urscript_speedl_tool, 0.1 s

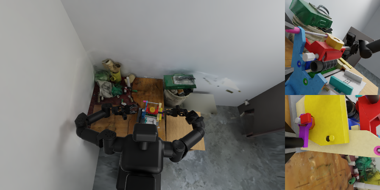R 297 1335 484, -88 44 16, 23 9 97, 19. L -39 1198 471, 93 28 22, -11 82 -56, 63. Camera 1424, 2 88 47, 100 -2 0

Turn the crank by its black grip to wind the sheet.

speedl(in_tool([0.066, -0.035, -0.035, 0.00, 0.00, 0.00]), a=5) # right
rq_move(222) # right
speedl(in_tool([0.000, 0.000, 0.000, 0.00, 0.00, 0.00]), a=5) # left
rq_move(103) # left
